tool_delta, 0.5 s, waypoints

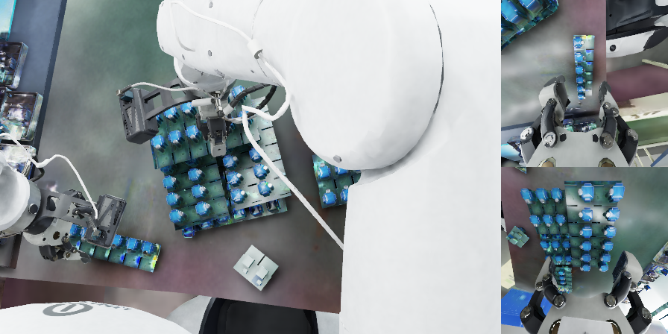R -189 704 274, -25 97 -6, -25 0 97, 113. L -391 742 104, 21 97 -14, -24 -9 -97, 55. Camera 843, -17 95 26, 98 17 0

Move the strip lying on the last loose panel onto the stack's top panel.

R327406456500495502501 L500500500500500500499
